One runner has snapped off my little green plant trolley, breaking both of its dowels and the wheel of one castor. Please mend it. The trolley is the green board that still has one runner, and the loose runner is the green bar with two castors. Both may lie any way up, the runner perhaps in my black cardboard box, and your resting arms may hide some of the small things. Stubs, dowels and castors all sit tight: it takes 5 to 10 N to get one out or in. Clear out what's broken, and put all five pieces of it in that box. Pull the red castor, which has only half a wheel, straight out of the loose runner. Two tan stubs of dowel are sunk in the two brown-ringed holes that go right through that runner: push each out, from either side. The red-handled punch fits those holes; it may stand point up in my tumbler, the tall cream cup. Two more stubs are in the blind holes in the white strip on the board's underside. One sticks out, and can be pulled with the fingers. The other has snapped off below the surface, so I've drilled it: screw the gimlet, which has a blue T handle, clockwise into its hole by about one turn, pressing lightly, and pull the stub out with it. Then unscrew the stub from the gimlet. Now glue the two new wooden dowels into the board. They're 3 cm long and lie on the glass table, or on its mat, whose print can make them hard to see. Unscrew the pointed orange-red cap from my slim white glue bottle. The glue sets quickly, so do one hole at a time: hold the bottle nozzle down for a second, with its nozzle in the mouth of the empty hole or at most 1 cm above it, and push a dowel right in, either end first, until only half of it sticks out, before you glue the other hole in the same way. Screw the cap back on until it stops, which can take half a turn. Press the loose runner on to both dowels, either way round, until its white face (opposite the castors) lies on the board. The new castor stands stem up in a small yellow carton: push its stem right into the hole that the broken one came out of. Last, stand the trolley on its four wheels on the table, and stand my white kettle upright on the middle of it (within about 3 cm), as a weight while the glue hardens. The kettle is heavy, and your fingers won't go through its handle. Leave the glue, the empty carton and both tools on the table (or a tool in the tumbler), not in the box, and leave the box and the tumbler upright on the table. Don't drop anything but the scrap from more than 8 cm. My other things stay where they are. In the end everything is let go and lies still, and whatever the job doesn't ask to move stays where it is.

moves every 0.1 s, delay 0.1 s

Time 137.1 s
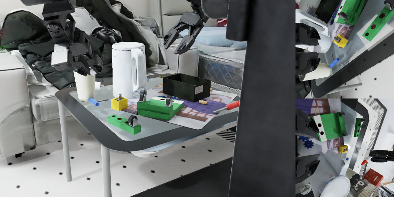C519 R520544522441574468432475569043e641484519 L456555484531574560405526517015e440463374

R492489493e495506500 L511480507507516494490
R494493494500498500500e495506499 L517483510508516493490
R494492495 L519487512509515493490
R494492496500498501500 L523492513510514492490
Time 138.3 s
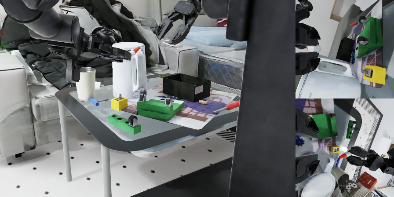C519 R516535517442574464428475565043e636486521 L483548498579533552439528574015e449491387

R495495497 L522504510508506494490
R498498498 L518502510508504495490
L518502510510504495490
L523503510509505494490
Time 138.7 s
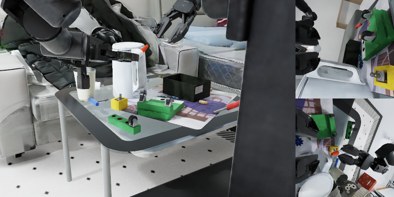C519 R515534516443574464428475564043e635486521 L492549502585520549448521583015e455499395

L512502506505503496490
L508501506505501497490
L508502506505501497490
L511502505505502497490
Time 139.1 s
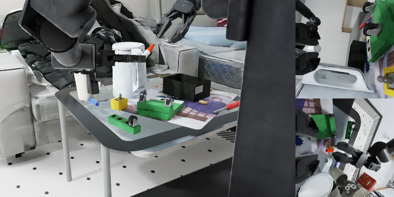C519 R515534516443574464427475564043e635486521 L498550505588509547452516586015e461505401

L508501504504502498490
L507501504503501498490
L507501504503501498490
L507501503504502498490
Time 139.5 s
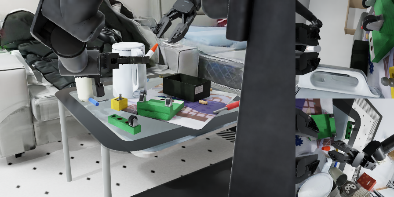C519 R515534516443573464427475564043e635486521 L501550507589505546454513588015e464508405

L506501503504501498490
L504500503
L502500502e496498504
Le495497502
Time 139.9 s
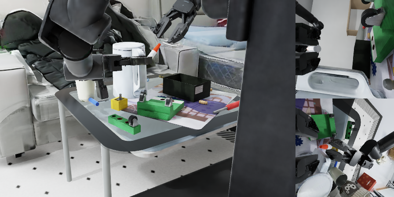C519 R515534516443573464427475564043e635486521 L503550508589501545456510589015e466509408

hold
L498500500
L498500500
hold
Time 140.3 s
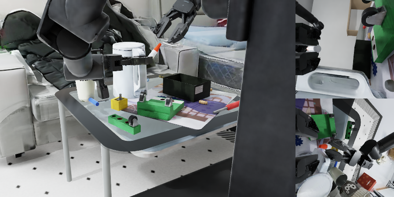C519 R515534516443573464427475564043e635486521 L503550508590501544456510589015e465509409

hold
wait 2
R494508496499499500500
R489515494
R489516493
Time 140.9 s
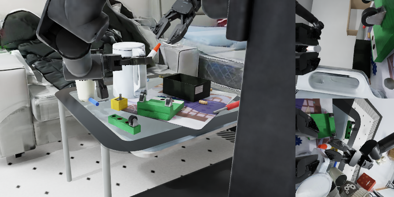C519 R513536515443573463427475564043e634488521 L503550508589501545455510589015e465509409

R491513495499500500500
R492510496
R494508497
R495506498499500501500
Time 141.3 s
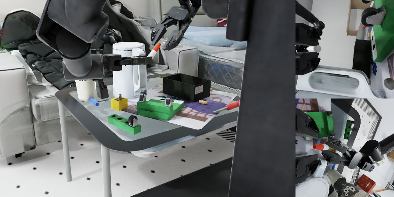C519 R509541512443573462426476563043e630491520 L503550508589501545456510589015e465509409

R496505499
R497506499
R496506497
R496507497
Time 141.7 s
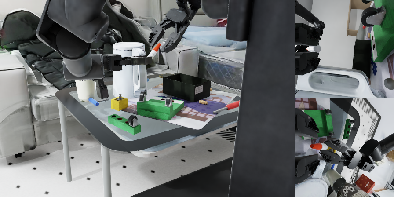C519 R508542512443572461427476563043e629492520 L503550508589501545456510589015e465509409

R497505498
R499502499
hold
R500500501500500500460
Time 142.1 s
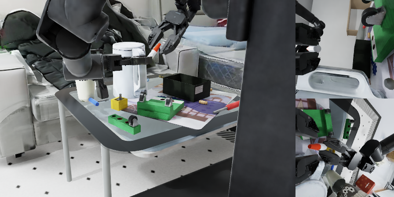C519 R507544511443572461427476563043e628493520 L503550508589501545456510589015e465509409

R500500500500500500460
R500500500500500500466
R500501500500500500483
R500501500500500500483
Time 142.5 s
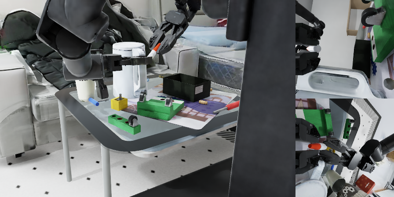C519 R507544511443572461427476563018e628493520 L503550508589501545455510589015e465509409

R500500500500500500483
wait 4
R501500500512486507490
R501500500523471515490
R502500500527465517490
R502500501528465517490
R502500501528464518490
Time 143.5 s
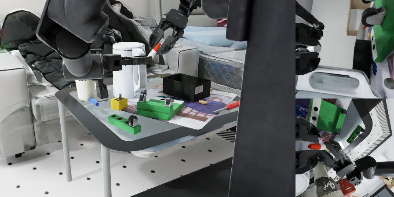C519 R507544511443572462418445518018e627490523 L503550508590501545456510589015e465509409

R502500501528464518490
R501500501528464518490
R501499501528464518490
R501498501526466517490
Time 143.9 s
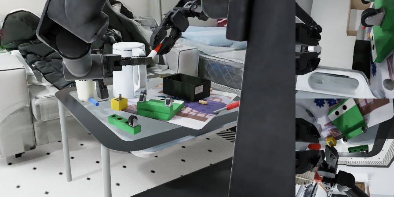C519 R507544511442572461445431453018e622487527 L503551508590501544456510589015e465509409

R501497501525468516490e490500503
R501498501524470515490e496501501
R501498500523472514490
R501498499523472514490
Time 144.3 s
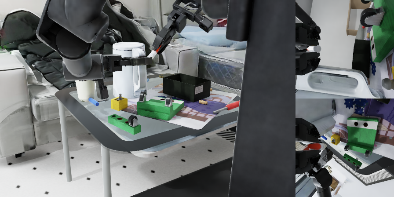C519 R507543511443572461493448415018e619485530 L503551508589501545455511589015e465509409

R502498498524471515490
R504497499514483509490
R505496500504496502490
R505495503
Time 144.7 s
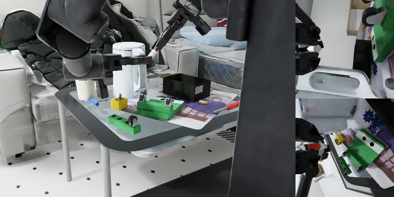C519 R507543511443572461526471408018e622481531 L503550508590501545456510589015e465509409

R507494504 L499502500
R508491506 L499502500
R509489507
R508487508
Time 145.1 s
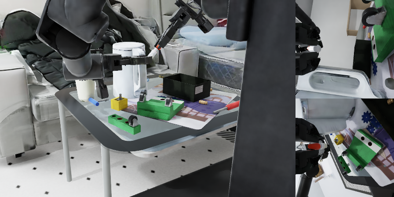C519 R510540512443573461526471408018e624479531 L503550508590501545456510589015e465509409

R509487508
R505491505
R501495503
R500498501
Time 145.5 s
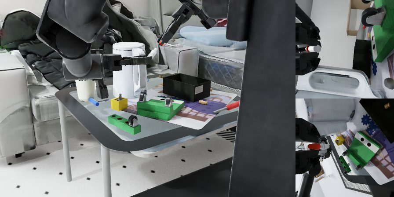C519 R513537514443573461526471408018e627477532 L503550508590501545456510589015e465509409

R500498501
R500498501
hold
hold
hold
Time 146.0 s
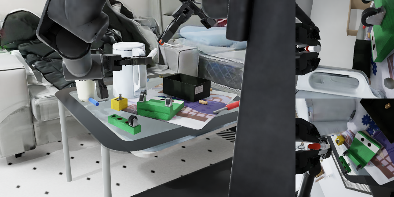C519 R513537515443573462526472408018e627476532 L503550508589501545456510589015e465509409

hold
R503497515505496497490
R505494529511492494490
R501493526510495495490
R502496524509494495490
R505498530511491493490
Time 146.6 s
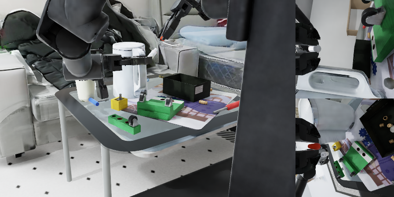C519 R515534525452581467533482407018e622471536 L503550508589501545456510589015e465509409

R502497525509494495490
R502502523508493494490
R505509530510491492490
R503506525508493494490
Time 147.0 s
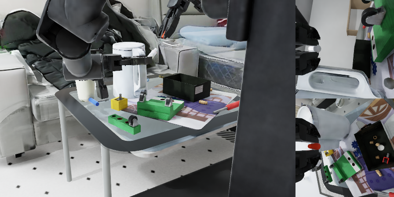C519 R516534535461588474542491409018e618466539 L503550508589501545456510589015e465509409

R504513521507493494490
R504520526508492493490
R505521525507493493490
R505525522506494494490
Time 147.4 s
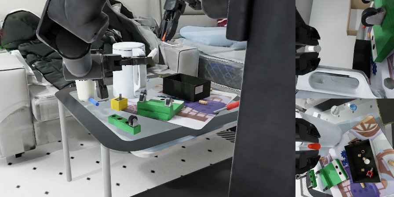C519 R517540547473594482552499414018e611463541 L503550508589501545456510589015e465509409

R504530520506493494490
R505534519505493493490
R504524513503496495490
R504524513503497496490
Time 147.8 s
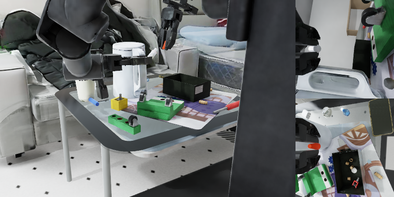C519 R518550554480597486559501419018e607463542 L503550508589501545456510589015e465509409

R503529515504495496490
R504536515504495495490e480501501
R505527510502497495490e483497502
R505525514503496495490
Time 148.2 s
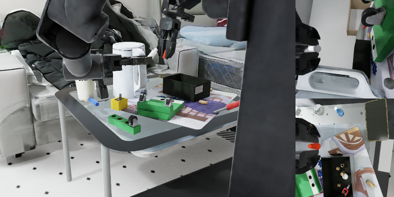C519 R519560559486598490563501423018e601464541 L503550508589501545456510589015e465509409

R503529517504495495490
R506536516504495494490
R505527511502497496490e480500499
R505526512502497496490e478499498
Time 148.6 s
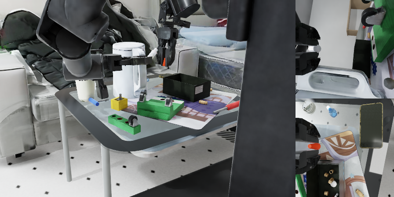C519 R519571565492599494568501427018e593467540 L503550508589501545456510589015e465509409

R505528520505495495490
R506533518504495494490
R506525511502497496490
R504521506502499498490
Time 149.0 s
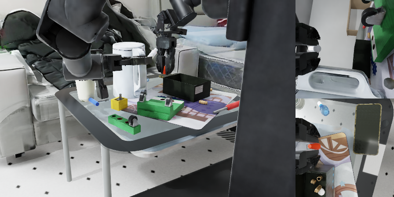C519 R520582570498600498573500432018e584469538 L503550508589501545456510589015e465509409

R503521505e483505494
R501521501500499498490e481505493
R504515507502498497490
R504512506
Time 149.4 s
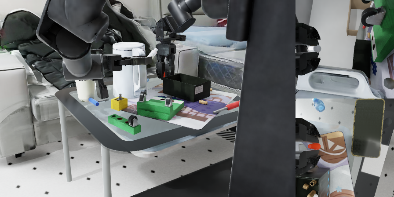C519 R520589572499600499574500432018e579472535 L503550508589501545456510589015e465509409

R503511501
R501508500
R500508500
R500509500
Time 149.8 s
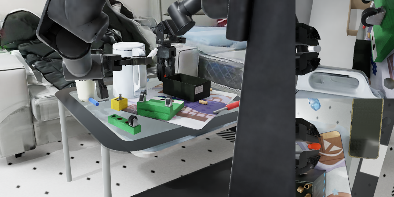C519 R521592573500600499574499432018e576475534 L503550508589501545456510589015e465509409

R500510500
R500508500
R500505500
R500502500
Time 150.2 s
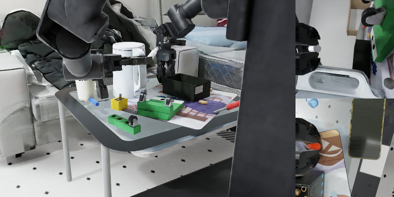C519 R521595573500600499574499432018e575477532 L503550508589501545456510589015e465509409

hold
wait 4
R500501499500500500524
R500501499500500500524
R500501499500499500521
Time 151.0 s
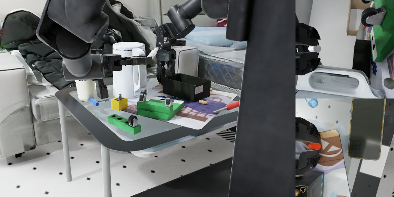C519 R521595573500600500574500432026e575477532 L503550508589501545456510589015e465509409

R500500500500499500509
hold
hold
hold
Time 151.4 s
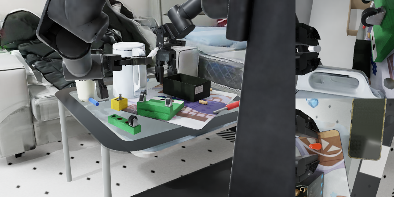C519 R521595572500600500574500433040e575477532 L503550508589501545456510589015e464508408

hold
R500485500 L492495494494501499490
R500470500 L484490488488501498490
R498466502 L480488487488500499490
R503467502499503504500 L481488487486499498490
R510467502499506506500 L480486485484499497490
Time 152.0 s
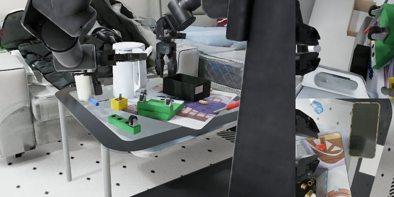C519 R522585573499600499574500432040e581470537 L498547504590505544456526586015e458504403

R510474505500505505500 L483489488489500498490
R510482503498506510495 L483489489488500498490
R520487506496511514495 L482486487483499497490e477474490
R532489511496514514500e554491502 L479486487481498498490e476471490
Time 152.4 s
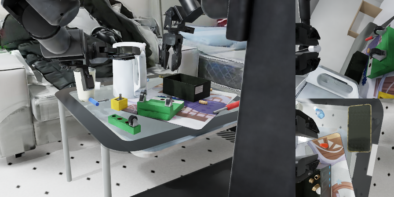C519 R527577575488599498566506425038e595463541 L491543499590509543457545578015e451497397

R527491504495513515500e551494497 L483488488481499498490
R524494500496509512500 L487489490481499497490
R522498499497507508500 L488490492481498497490
R516499494497506508500 L491492493481497497490
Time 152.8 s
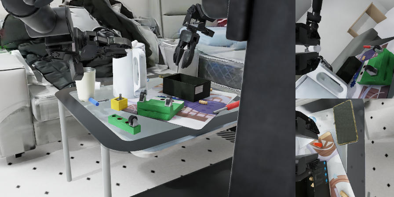C519 R539574577470595496551512415036e615461541 L485539494589517542458567561015e444487394

R517499496497506508500 L493493494481497497490
R521502493496506507500 L496494496482497497490
R521503491496506507500 L497495498482496498490
R523504489496507507500 L500496499481496498490
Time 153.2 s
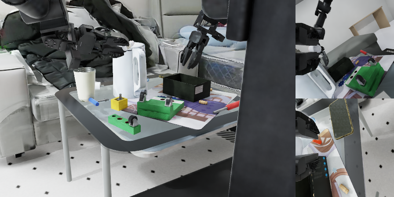C519 R546574575460591494543513410036e625461538 L483537492588524541460584537015e441483395

R524504490496507507500 L500496500482496497490
R521504489496505506500 L502496502482495497490
R517505490497504505500 L502497502482495497490
R516505490498503504500 L502496502483495497490
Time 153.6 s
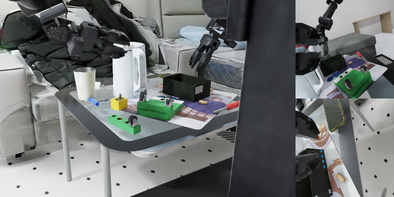C519 R555576571451587492534511407036e634462534 L484537491587532539462592509015e440482399

R518505490497503504500 L502497503482494497490
R518505489497504504500 L503496502482494497490
R519507491498504504500 L502496502483493497490e495492510
R519507490497504504500 L502498501483493497490e493487506
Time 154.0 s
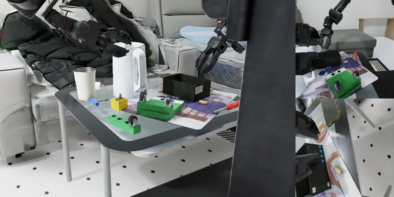C519 R561578567445583492529510405036e639463531 L486537492585538537466592482015e440483404

R519507490497504503500 L501501499481493498490
R520507491497504503500 L502500499481493497490
R519506490497503503500 L501500499482492497490
R520507491498503503500 L501502499482492498490
